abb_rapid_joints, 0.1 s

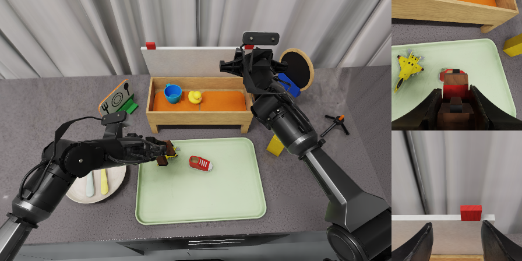R joints 28 95 -94 -53 29 59, 502 -140 297, 97 4 -25, 3 -100 -5, 44. L joints -22 71 -69 -24 53 -9, 281 91 192, 45 -53 -72, -24 -84 48, 24. Camera 4 -2 722, 53 0 -85, -2 -100 -1
T_ROB_R: MoveAbsJ [27.8,95.3,-94.5,-53.0,29.3,58.9], vmax, fine, tool0;
T_ROB_R: g_MoveTo 43.7;
T_ROB_L: MoveAbsJ [-22.4,71.1,-68.9,-23.8,52.6,-9.4], vmax, fine, tool0;
T_ROB_L: g_MoveTo 23.9;

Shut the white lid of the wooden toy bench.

T_ROB_R: MoveAbsJ [27.6,95.5,-94.9,-55.0,32.1,58.2], vmax, fine, tool0;
T_ROB_R: g_MoveTo 44.4;
T_ROB_L: g_MoveTo 17.8;
